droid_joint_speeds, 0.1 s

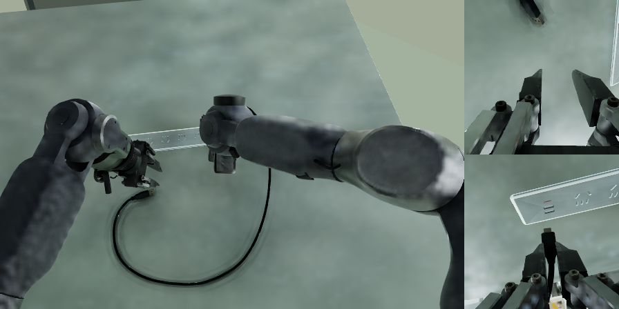R joints 37 91 -106 51 -17 7 -35, 788 11 64, 67 0 -74, 8 99 8, 13. L joints 0 -57 18 -77 -155 -10 -85, 631 160 92, 27 -29 -92, 91 -25 34, 30. Camera 94 71 898, 58 -8 -81, -13 -99 0

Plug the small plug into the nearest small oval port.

[-0.07, 0.07, 0.00, -0.10, -0.29, 0.16, 0.01, 1.00, 0.00, 0.00, 0.00, 0.00, 0.00, 0.00, 0.00, 0.66]
